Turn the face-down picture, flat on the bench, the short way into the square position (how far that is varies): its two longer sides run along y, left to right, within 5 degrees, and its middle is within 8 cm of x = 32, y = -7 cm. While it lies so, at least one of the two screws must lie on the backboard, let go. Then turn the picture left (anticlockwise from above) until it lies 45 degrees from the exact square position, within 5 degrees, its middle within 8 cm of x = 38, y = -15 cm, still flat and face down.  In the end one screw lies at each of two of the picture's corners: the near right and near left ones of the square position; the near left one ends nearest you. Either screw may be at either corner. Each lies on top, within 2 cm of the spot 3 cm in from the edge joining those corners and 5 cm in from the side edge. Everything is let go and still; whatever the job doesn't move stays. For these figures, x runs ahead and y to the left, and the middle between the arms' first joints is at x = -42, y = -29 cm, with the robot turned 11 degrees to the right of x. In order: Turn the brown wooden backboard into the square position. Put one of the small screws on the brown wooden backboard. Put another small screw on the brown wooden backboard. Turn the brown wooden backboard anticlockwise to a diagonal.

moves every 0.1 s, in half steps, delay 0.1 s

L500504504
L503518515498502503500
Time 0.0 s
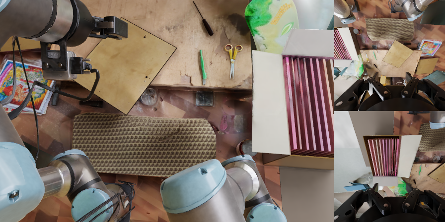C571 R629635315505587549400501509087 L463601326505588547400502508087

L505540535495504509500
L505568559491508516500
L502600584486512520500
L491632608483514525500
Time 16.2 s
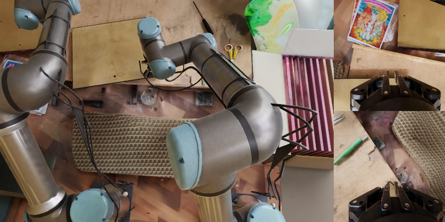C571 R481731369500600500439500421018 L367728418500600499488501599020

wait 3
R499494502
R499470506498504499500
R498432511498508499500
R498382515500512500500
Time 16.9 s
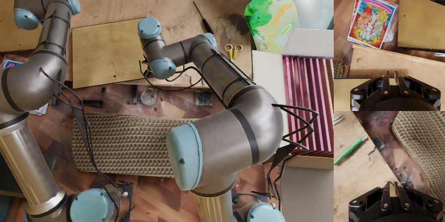C571 R481730369500600500439500421018 L367728418500600499488501599020

R499332513500516500500
R503286506500520500500
R509242492500524500500
R510290490500520500500
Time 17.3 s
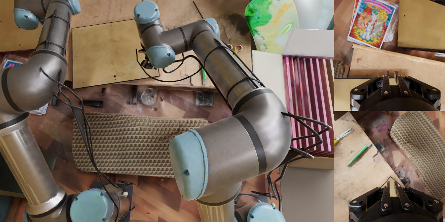C571 R481712371500600500434500425018 L367728418500600499488501599020

R516266472500522500500
R524242451500524500500
R521292456500520500500
R529262434500522500500
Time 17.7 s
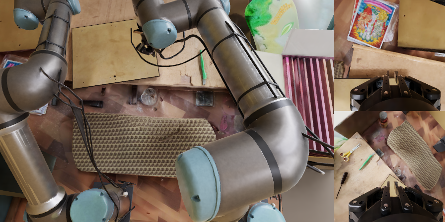C571 R482683368500600499427500431018 L367728418500600499488501599020

R537242408500524500500
R533292420500520500500
R540270394500522500500
R549262371500524500500
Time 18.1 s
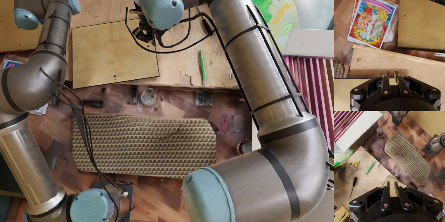C571 R486655360500600499421500438018 L367728418500600499488501599020

R540312391500518500500
R547304370500520500500
R552308359500520500500
R555310345500522500500
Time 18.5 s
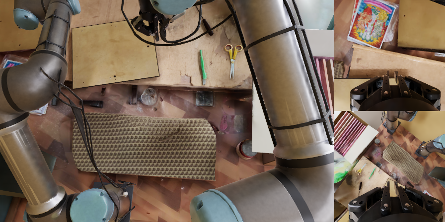C571 R491630346500600499416500445018 L367728418500600499488501599020

R555324345500520500500
R549354360500518500500
R538392390500514500500
R526432427500508500500
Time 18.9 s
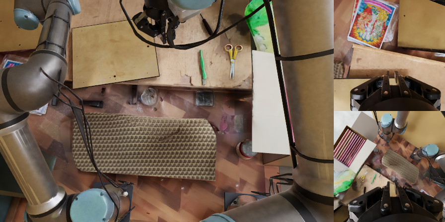C571 R497609328500600499412500452018 L367728418500600499488501599020

R515460458
R509480477
R504490489
R501494494
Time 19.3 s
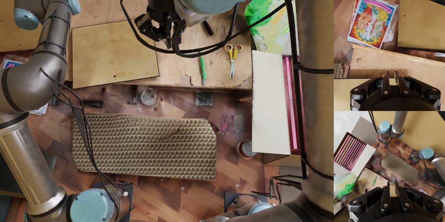C571 R500603321500600499411499454018 L367728418500600499488501599020

R501496498
hold
hold
hold
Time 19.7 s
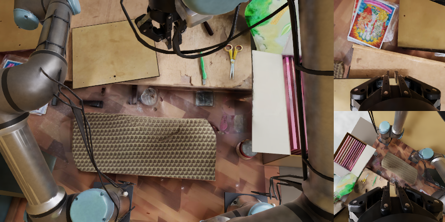C571 R500602321500600499411500455018 L367728418500600499488501599020

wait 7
L503500502
L514500504500496500500
L533500507500494500500
L555500509500490500500
L579500511500486500500
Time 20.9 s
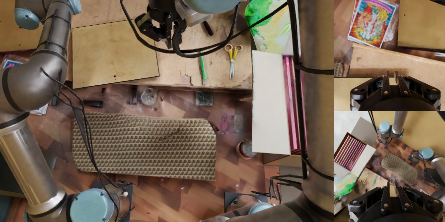C571 R500602321500600499411499455018 L368728419500600499487501599020

L603498513502482501500
L625496515502480501500
L647498513502476501500
L667498511502472501500
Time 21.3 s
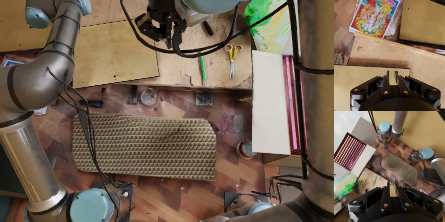C571 R500602321500600499411499455018 L380728420500600499480501598020

L686498506500468500500
L703498500500466500500
L717500492500462500500
L732500482501460498500
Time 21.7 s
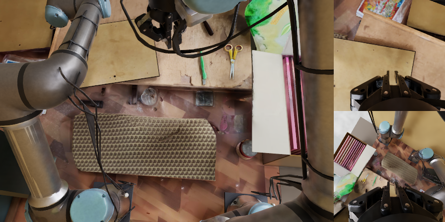C571 R500602321500600499411499455018 L401729421500600499468501595020

L741500471501458498500
L748500459501456498500
L753502446500456500500
L756502433500454500500
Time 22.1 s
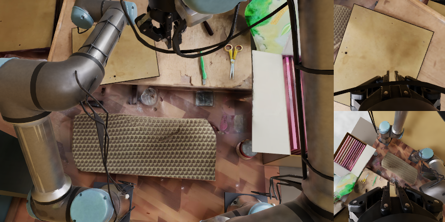C571 R500602321500600499411499455018 L430729419500600499452501588020

L694502444500464500500
L693502434502464501500
L695502423502462501500
L709502406502458501500
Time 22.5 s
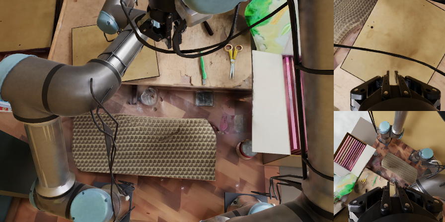C571 R500602321500600499411499455018 L457730412500600499438501578020

L722504388500454500500
L723504375500452500500
L718506363500452500500
L708506352501452498500
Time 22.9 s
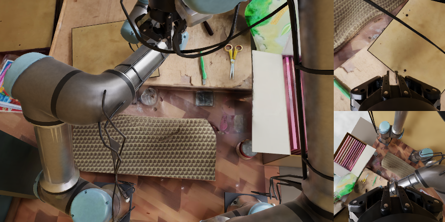C571 R500602321500600499411499455018 L483730399500600499425500566020

L697506348501452498500
L683506343501452498500
L668506341500454500500
L653506339500454500500
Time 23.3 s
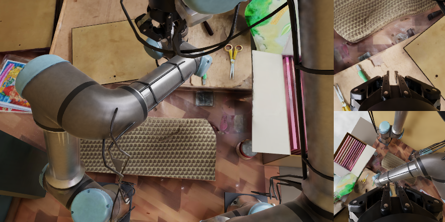C571 R500602321500600499411499455018 L507731382500600500413500549020

L639506340500456500500
L624506345500458500500
L609506351500462500500
L597506357500464500500
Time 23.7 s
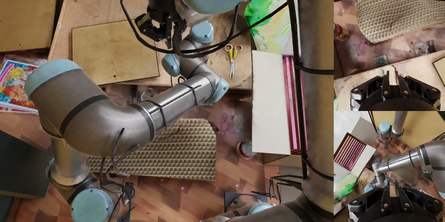C571 R500602321500600499411499455018 L525732363500600500405500532020

L583506368500468500500
L571506377500470500500
L559506391501474498500
L548504405501476498500
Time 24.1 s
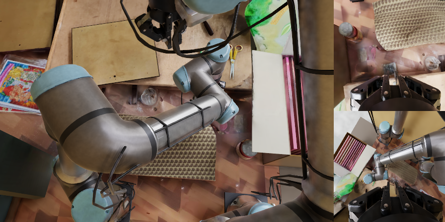C571 R500602321500600499411499455018 L535733347500600499402500519020

L539504421501480498500
L530502436500484500500
L522500455500490500500
L513500470500494500500
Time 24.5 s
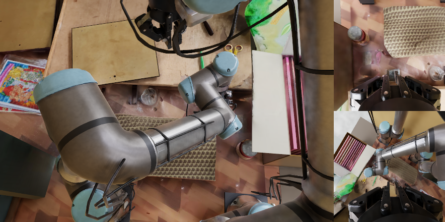C571 R500602321500600499411499455018 L540734337500600500400500510020

L507498483
L503498490
L500498496
hold
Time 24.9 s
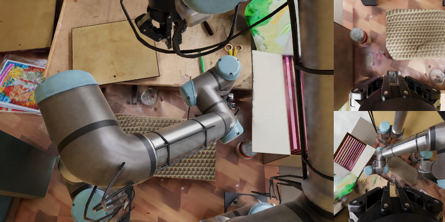C571 R500602321500600499411499455018 L542734334500600500400500508020

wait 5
L517514507499498497500
L557550526500494493500
L604600544500488488500
L641648561500482484500
